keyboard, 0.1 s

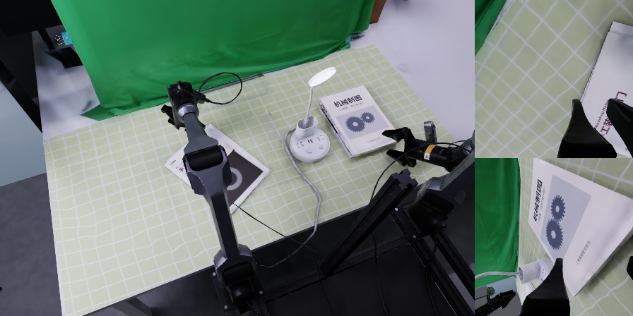R 501 984 648, -56 54 63, 40 84 -37, 77. L -172 950 683, -9 98 18, 89 16 -43, 34. Camera 1040, 0 86 51, 100 0 0

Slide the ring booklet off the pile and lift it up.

R> w1 x1 L> a3 f5 w2 q2 l1 x1
